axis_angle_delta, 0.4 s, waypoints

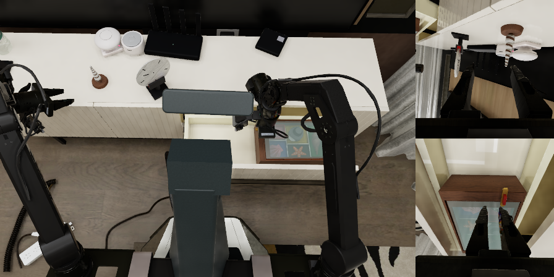R 374 -188 164, 0 -1 -100, 100 3 0, 18. L 432 434 262, 52 -61 -59, 69 71 -13, 49. Camera -5 -12 1069, 36 0 -93, 3 -100 1

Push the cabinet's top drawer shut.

right position: -11.0 3.1 3.4; rotation: 0.05 -1.00 -0.05 8.1; gripper: 1.8
left position: 0.0 0.0 0.0; gripper: 5.0
